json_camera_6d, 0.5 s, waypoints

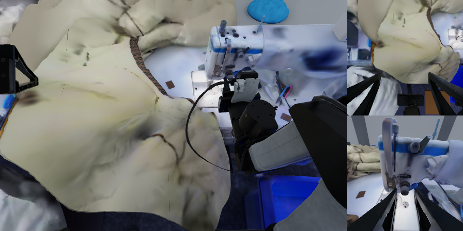R 173 -103 545, -3 -85 52, 99 -8 -7, 36. L -289 -58 306, -2 2 100, 100 -4 2, 98. Camera 546, 0 -50 -87
{"right": {"position": [0.173, -0.103, 0.545], "rotation": [-0.105, -0.514, -0.851, 0.994, -0.083, -0.072], "gripper": 0.036}, "left": {"position": [-0.289, -0.058, 0.306], "rotation": [-0.042, -0.999, 0.024, 0.999, -0.041, 0.024], "gripper": 0.098}}

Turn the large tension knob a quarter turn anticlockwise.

{"right": {"position": [0.172, -0.106, 0.554], "rotation": [-0.083, -0.531, -0.844, 0.996, -0.067, -0.056], "gripper": 0.038}, "left": {"position": [-0.289, -0.058, 0.306], "rotation": [-0.041, -0.999, 0.023, 0.999, -0.041, 0.024], "gripper": 0.098}}
